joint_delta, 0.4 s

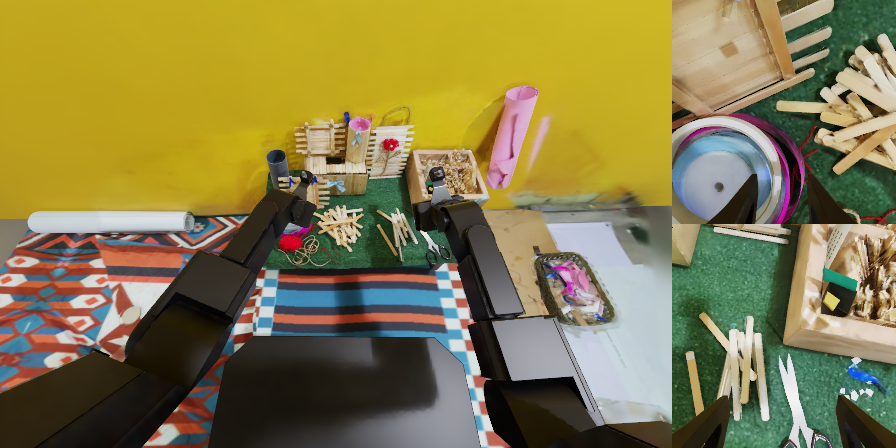R joints -9 8 6 -85 -1 5 54, 586 -218 138, 62 0 -79, 16 -98 13, 65. L joints 23 -6 -23 59 13 -5 -54, 614 118 65, 39 -16 -91, -38 -93 0, 30. Torso joints 220. Base. Camera 220 23 692, 50 0 -86, 1 -100 0

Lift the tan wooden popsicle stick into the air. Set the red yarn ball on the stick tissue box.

R465485529545487532600480 L431493524627478580504525 B500500499
